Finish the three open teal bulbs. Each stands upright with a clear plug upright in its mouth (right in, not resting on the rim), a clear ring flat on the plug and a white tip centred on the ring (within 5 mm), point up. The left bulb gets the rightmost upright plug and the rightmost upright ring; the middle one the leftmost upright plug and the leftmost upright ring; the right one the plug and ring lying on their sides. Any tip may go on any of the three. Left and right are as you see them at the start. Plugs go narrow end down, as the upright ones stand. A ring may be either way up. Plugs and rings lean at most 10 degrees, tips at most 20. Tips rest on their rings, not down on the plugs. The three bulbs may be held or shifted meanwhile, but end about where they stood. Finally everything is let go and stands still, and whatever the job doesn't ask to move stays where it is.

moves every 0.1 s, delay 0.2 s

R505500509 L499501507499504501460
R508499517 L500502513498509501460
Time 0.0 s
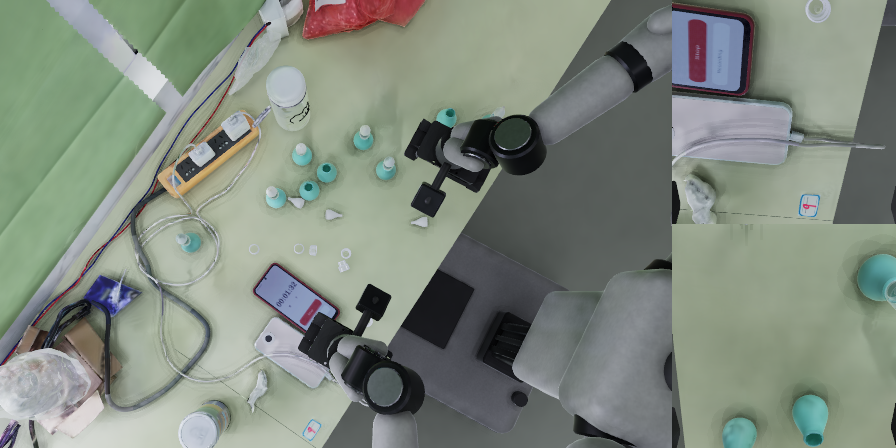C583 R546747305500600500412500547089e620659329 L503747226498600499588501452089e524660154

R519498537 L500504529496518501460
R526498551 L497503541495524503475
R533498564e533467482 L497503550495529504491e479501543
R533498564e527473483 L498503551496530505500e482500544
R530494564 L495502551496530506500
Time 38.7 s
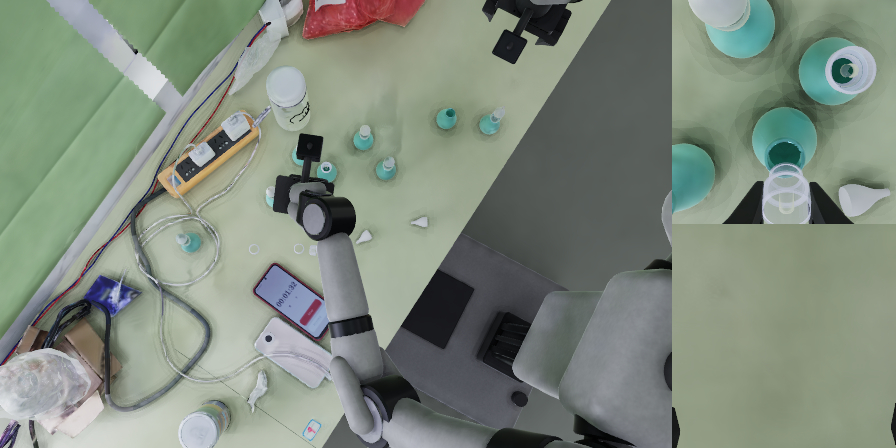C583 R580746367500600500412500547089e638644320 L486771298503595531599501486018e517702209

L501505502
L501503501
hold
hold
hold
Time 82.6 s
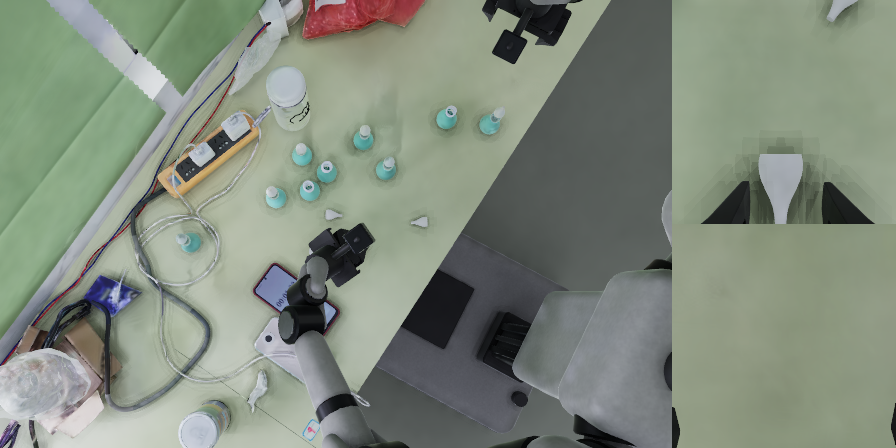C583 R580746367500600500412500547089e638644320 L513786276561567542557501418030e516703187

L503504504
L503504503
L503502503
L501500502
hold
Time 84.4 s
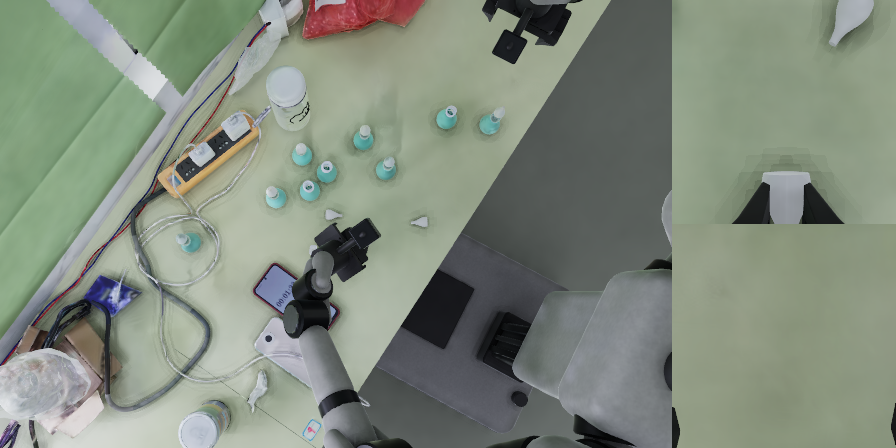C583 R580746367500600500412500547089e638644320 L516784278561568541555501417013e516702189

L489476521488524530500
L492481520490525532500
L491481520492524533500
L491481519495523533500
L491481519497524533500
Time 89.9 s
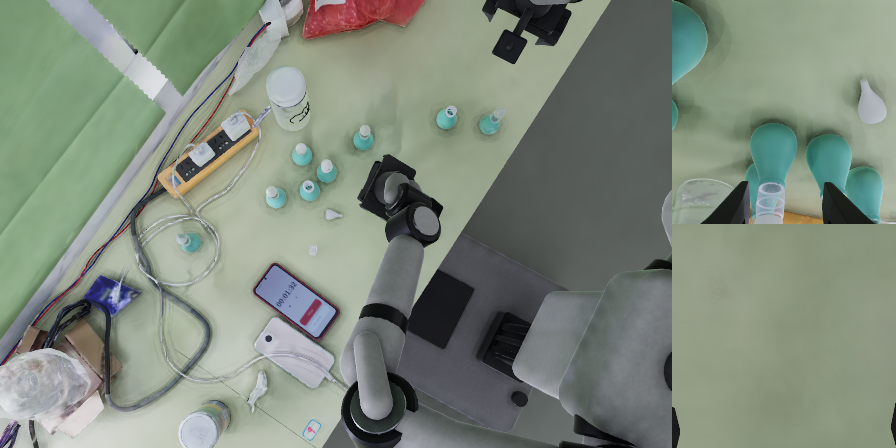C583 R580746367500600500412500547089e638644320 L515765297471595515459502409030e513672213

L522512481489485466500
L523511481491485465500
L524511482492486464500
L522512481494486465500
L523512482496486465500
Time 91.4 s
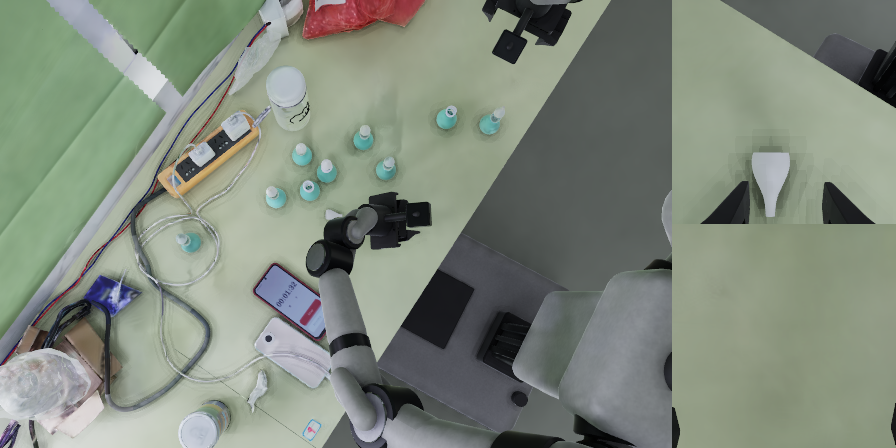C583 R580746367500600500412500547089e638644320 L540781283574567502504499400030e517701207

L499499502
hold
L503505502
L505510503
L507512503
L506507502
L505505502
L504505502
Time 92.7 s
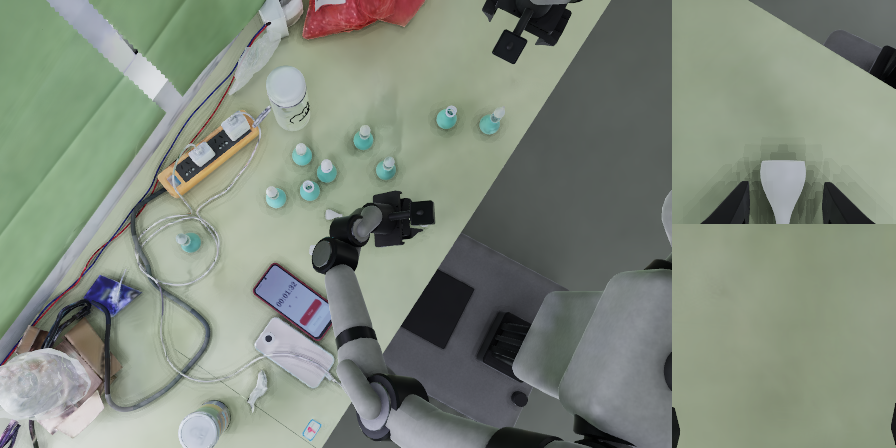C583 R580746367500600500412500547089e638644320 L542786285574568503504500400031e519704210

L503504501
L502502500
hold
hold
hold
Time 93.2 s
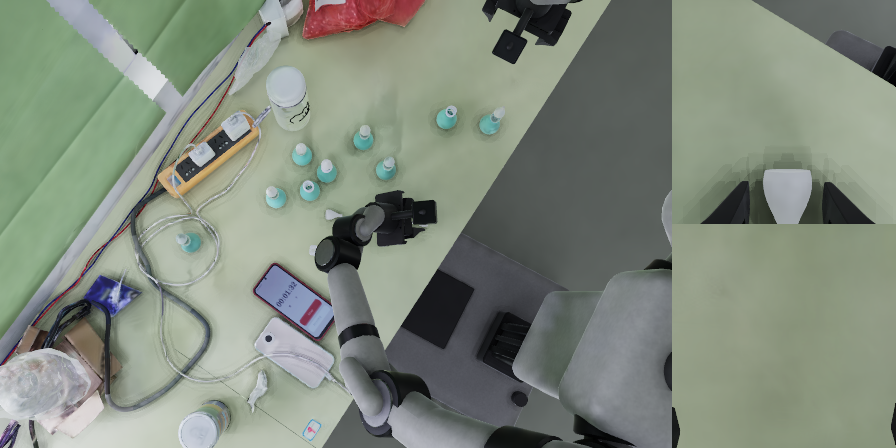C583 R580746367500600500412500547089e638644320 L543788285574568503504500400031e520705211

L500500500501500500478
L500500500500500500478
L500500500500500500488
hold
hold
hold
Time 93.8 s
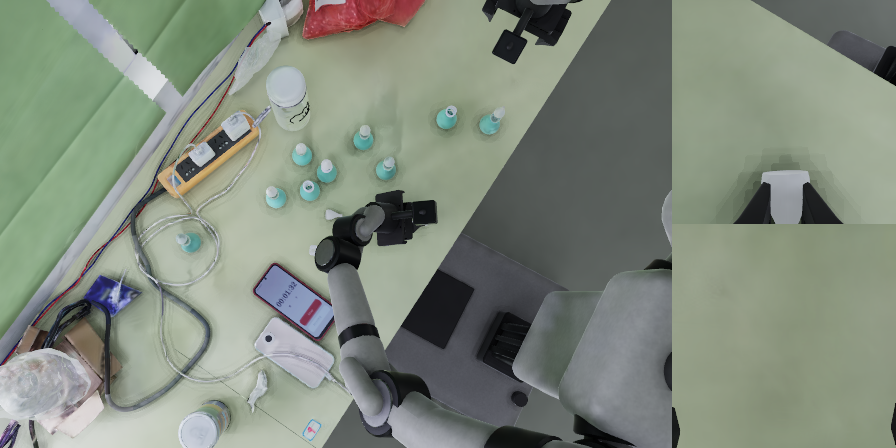C583 R580746367500600500412500547089e638644320 L543788285574567503504501400012e520705211

L500490500500500500506
L500479500
L489474501500506511500
L474474503500510522500
L464476506502514531500
L463480507504516533500
L463483506506516534500
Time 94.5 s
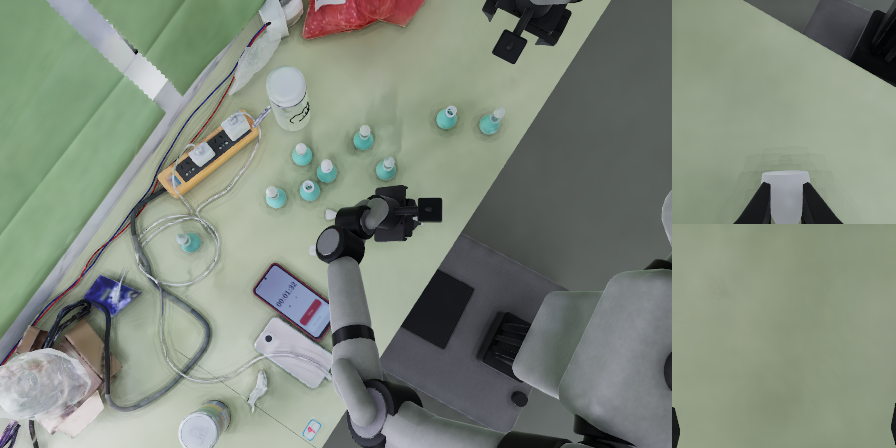C583 R580746367500600500412500547089e638644320 L539779285560580497494500400012e516696209

L463484507508516534500
L463483506509516533500
L461482506511516532500
L462482506513516531500
L463482506514515531500
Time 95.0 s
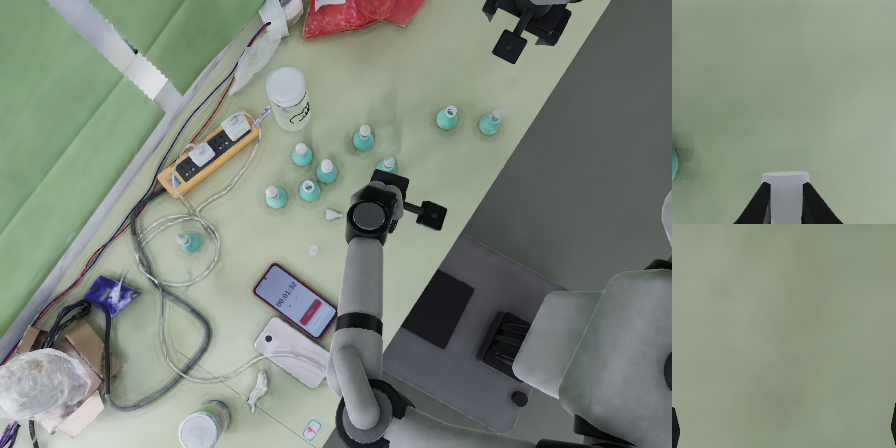C583 R580746367500600500412500547089e638644320 L521772289505600499465501406012e512678210

L464482506516515530500
L465482506518516528500
L464481506520516527500
L465482505521516526500
L471486505519514521500
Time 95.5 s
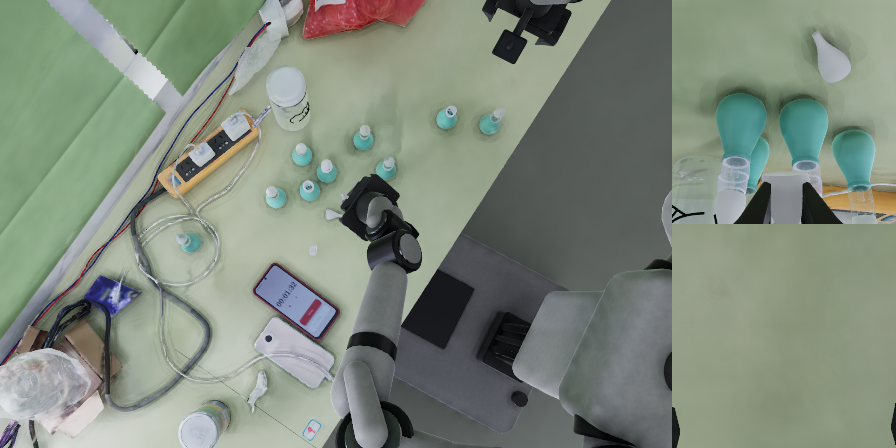C583 R580746367500600500412500547089e638644320 L503764293457584533440501420012e512668205

L475491505516511517500
L479502507510506510500
L488515507504503503500
L496515507
L501508509
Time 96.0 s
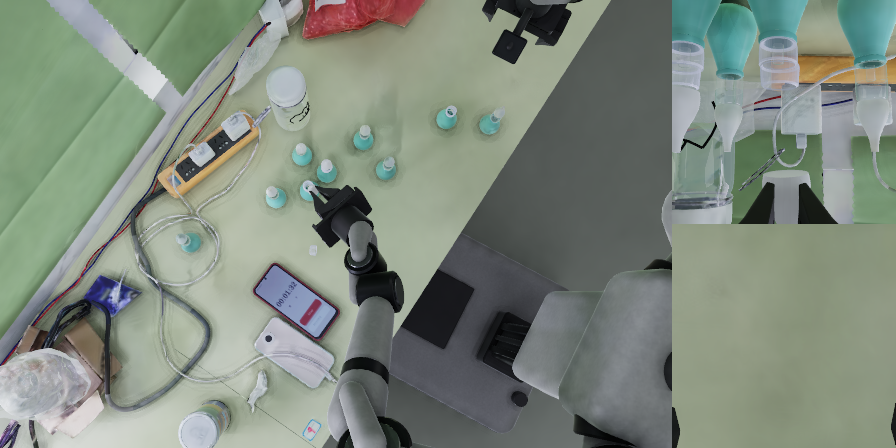C583 R580746367500600500412500547089e638644320 L489759296444557561426499433010e512670201

L501503507
L499501504
hold
hold
hold
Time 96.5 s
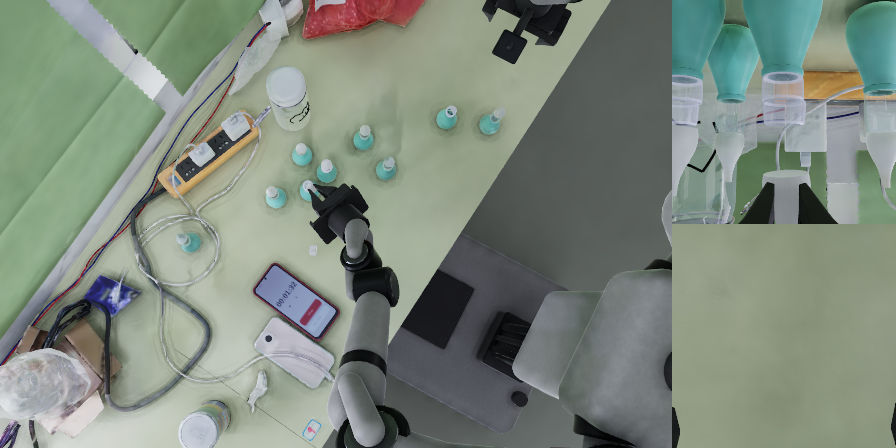C583 R580746367500600500412500547089e638644320 L488763298445557562425500433010e512674204

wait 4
L498503502
L497506504
L498507504
L501505502
L500504502
L499504502
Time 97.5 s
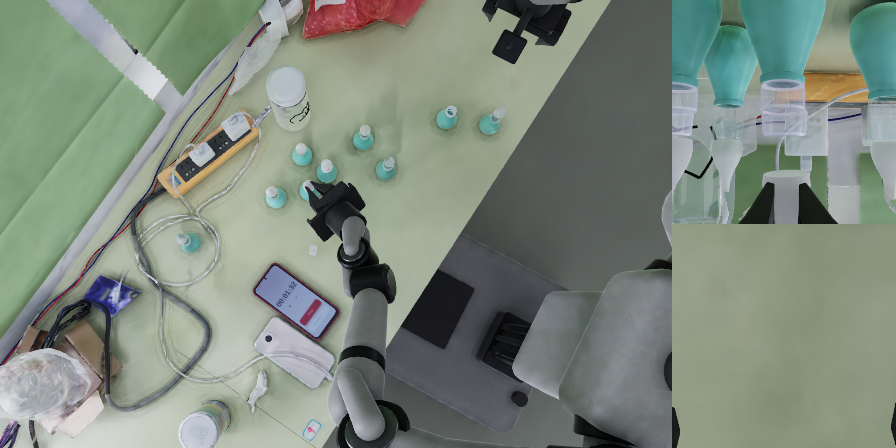C583 R580746367500600500412500547089e638644320 L487765299445556562425500434010e512676205

L499505502
L500506502
L499506502
L500504501
L501502500
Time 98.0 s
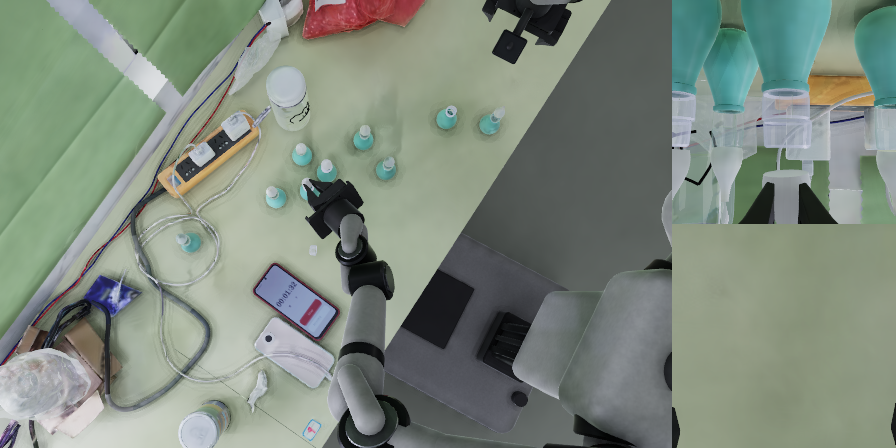C583 R580746367500600500412500547089e638644320 L486766301445555562425501433010e513677206

L502502499
L502502499
L501502499
hold
hold
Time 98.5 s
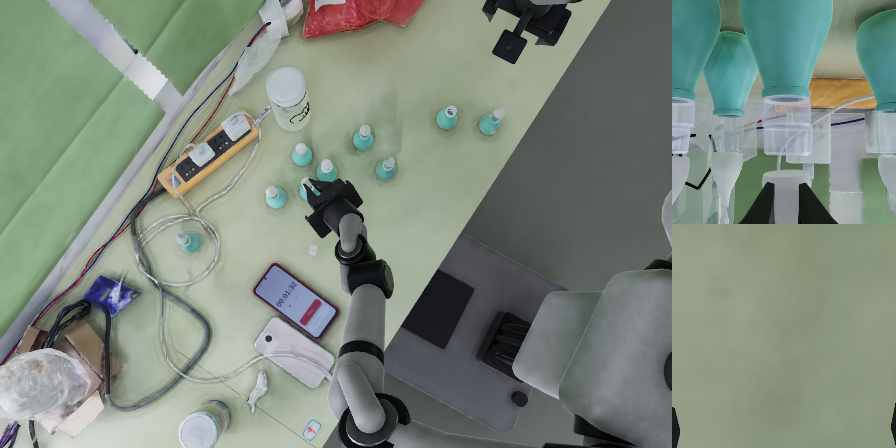C583 R580746367500600500412500547089e638644320 L486767301445556562425500433010e513678206

hold
hold
L501500499500499500500
L501501499499498500500
hold
L501501499499498500500
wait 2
L502500500500499499522
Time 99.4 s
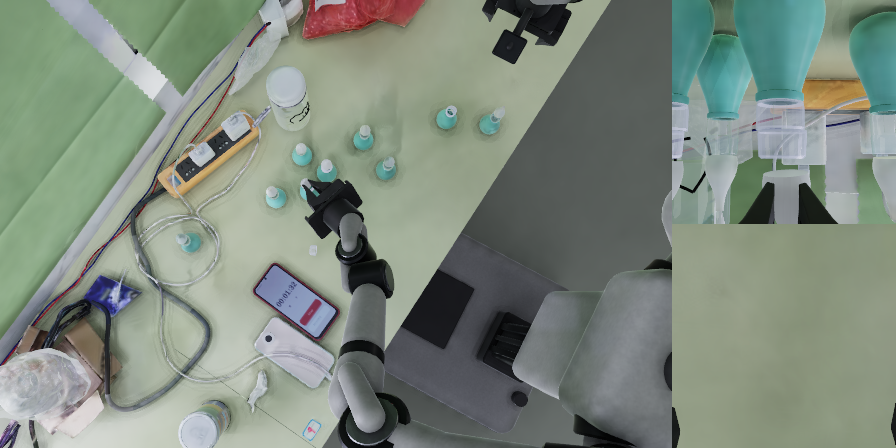C583 R580746367500600500412500547089e638644320 L485767300444556561426499432010e513678206

L502500500500499499522
L501500500500499500513
hold
hold
hold
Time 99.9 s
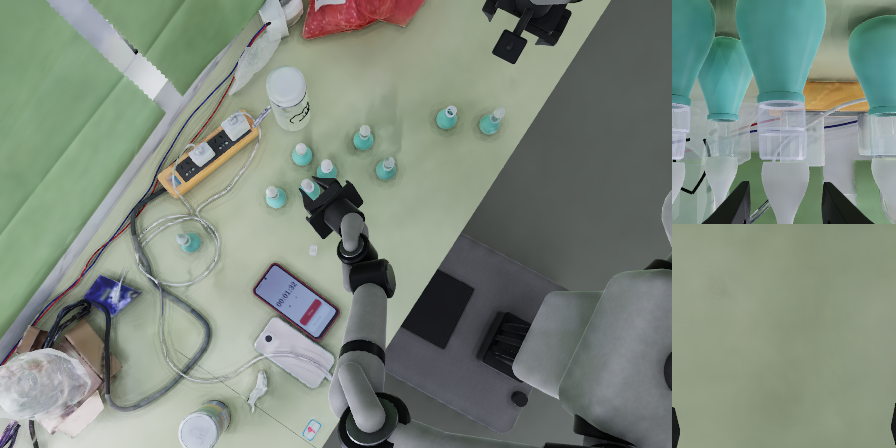C583 R580746367500600500412500547089e638644320 L486767300443556560427499432030e513678206

L504494493
L509490485
L513487476499496499500
L507484470498492499500
L507496469495484495500
L504509469493476492500
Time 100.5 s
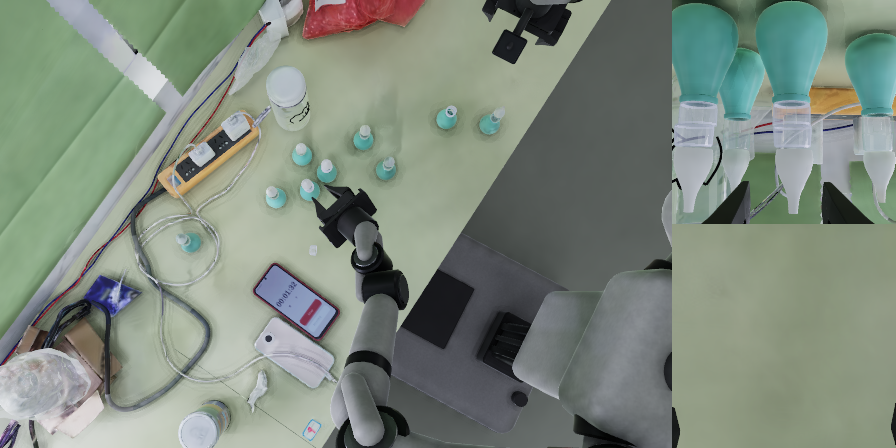C583 R580746367500600500412500547089e638644320 L493765294443559558429501430030e512675203

L504516469493472489500
L508518470494471488500
L507520469495471487500
L507519470497472487500
L502519476498478490500
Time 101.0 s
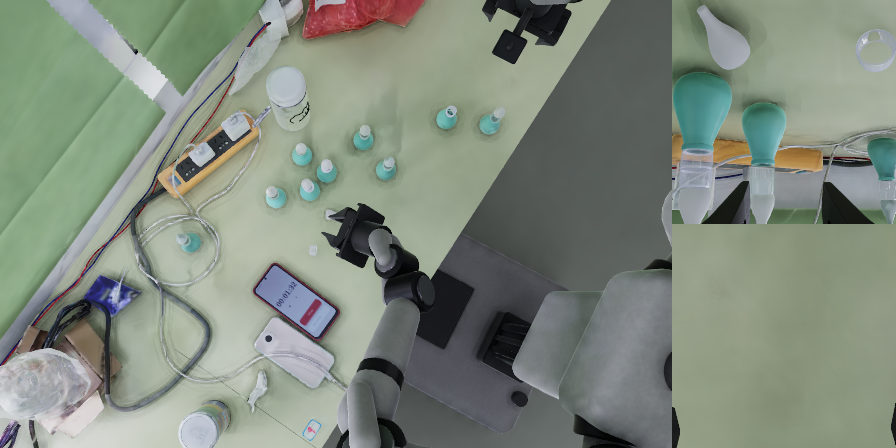C583 R580746367500600500412500547089e638644320 L496770279437574523465500406030e512676199

L497521481499483492500
L491520490500491496500
L485518494499496500500
L489511498
L495505501
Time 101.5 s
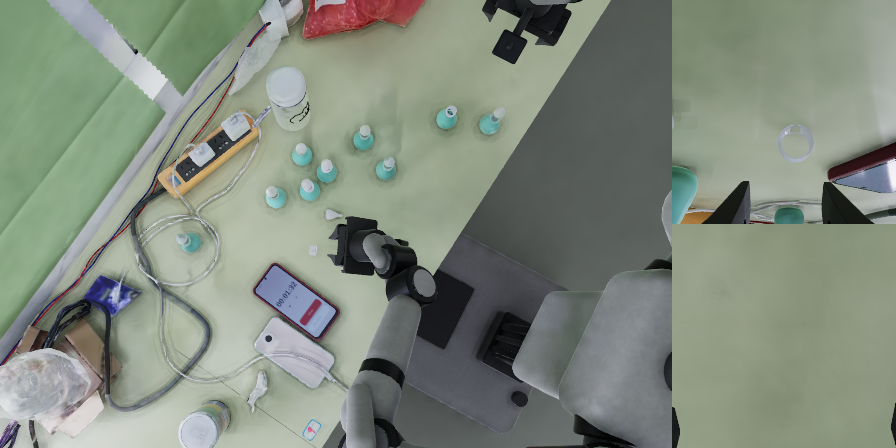C583 R580746367500600500412500547089e638644320 L496779271444583504493500400030e512684198

L498501503
L497501501
L496501500
L496500500
L497500500
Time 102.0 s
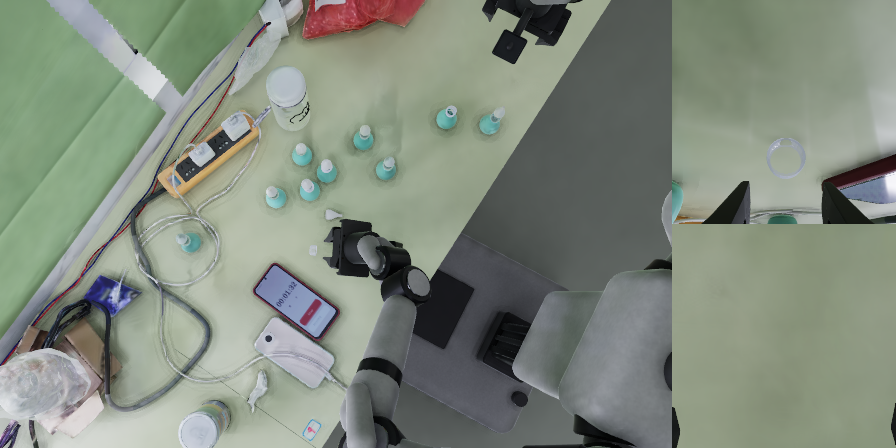C583 R580746367500600500412500547089e638644320 L495781270444583503494500400030e513686198

hold
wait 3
L496505500
L493510501
L494512500
L500507501
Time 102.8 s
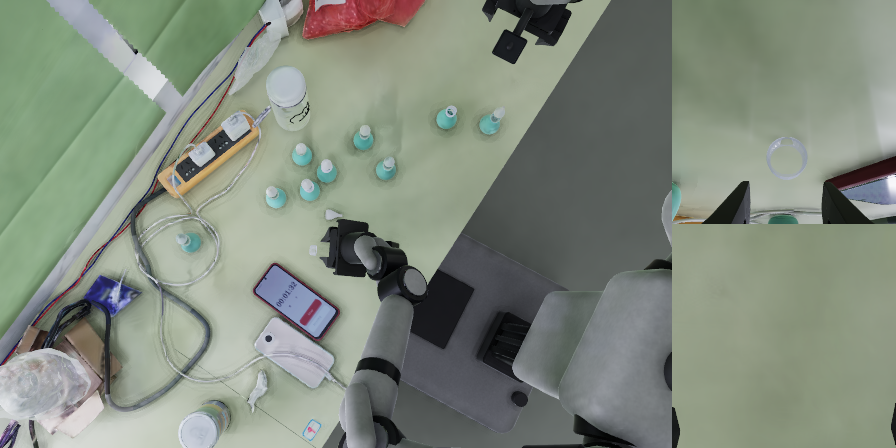C583 R580746367500600500412500547089e638644320 L492782270443582503494500400030e513686198

L500505502
L497505502
L497506501
L499505501
L499504502
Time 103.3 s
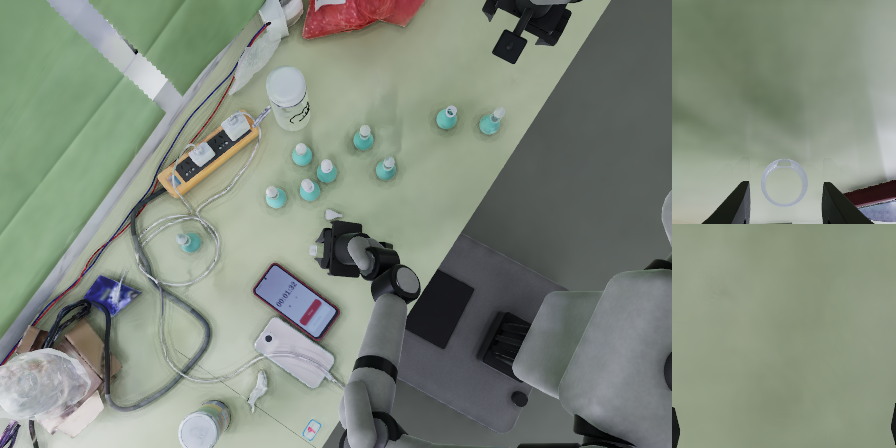C583 R580746367500600500412500547089e638644320 L490786270443582503494500400030e513689199

L498504503
L498504502
L500503501
L501501501
hold
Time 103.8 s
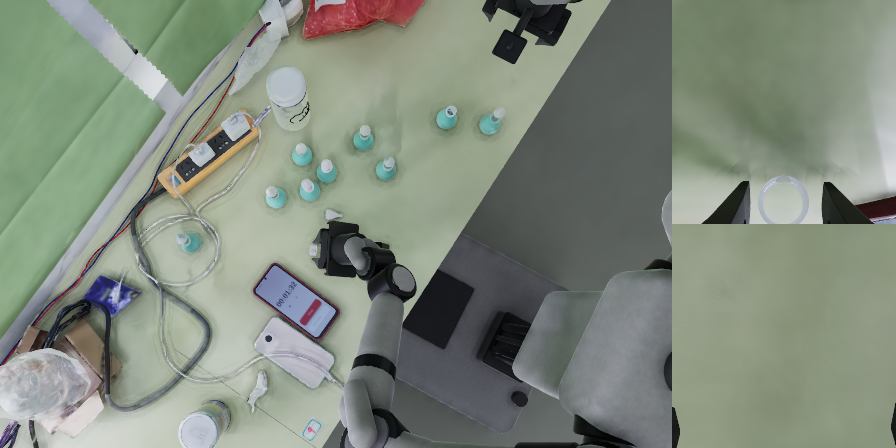C583 R580746367500600500412500547089e638644320 L489788270444583503494500400030e514690199

hold
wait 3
L501500501500500499480
L501500501500500499480
L500500500500500500489
L501500499500500500493
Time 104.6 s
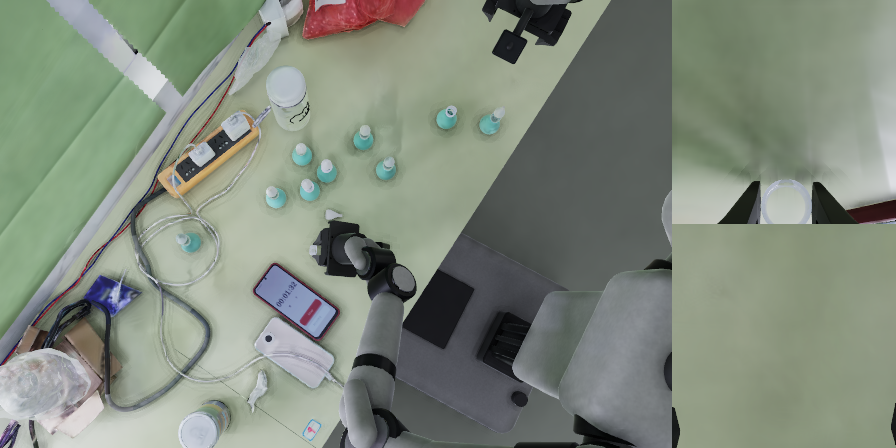C583 R580746367500600500412500547089e638644320 L489788270444583503494500400020e514690199

L500500500500499500493
L500500500500499500493
L501491500
L501481499
L513468504500497494490
L519459507500493490490
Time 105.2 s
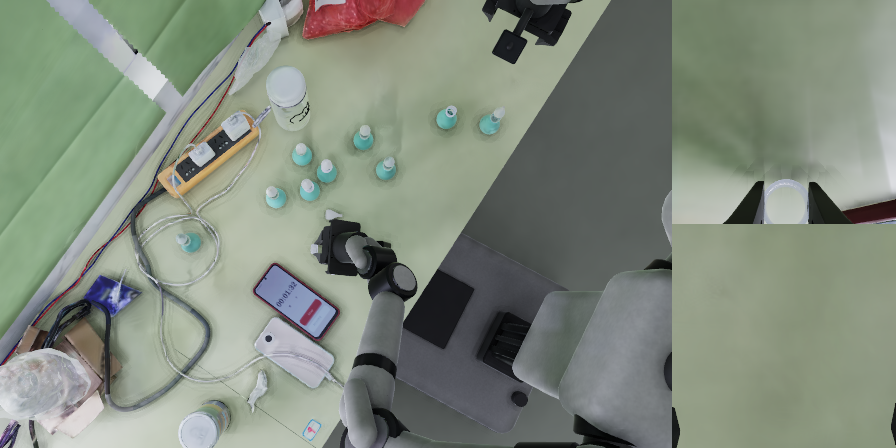C583 R580746367500600500412500547089e638644320 L491787271445583504493500400018e514689199

L531458514501491485490
L539462516500490482490
L542471521501489479490
L540478524502488478490
L540486529504487477490
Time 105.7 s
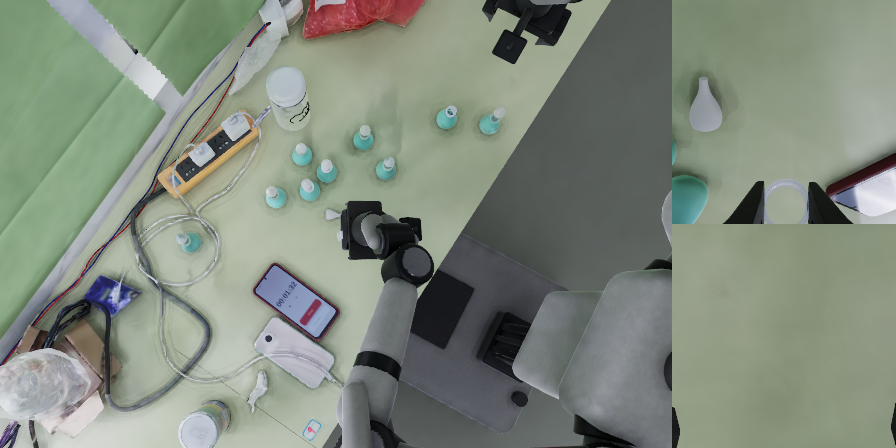C583 R580746367500600500412500547089e638644320 L505770277466594498507501400018e512683198

L546493531505488475490
L544497532506487474490
L539498534506486474490
L536502534507486475490
L536503535509486475490
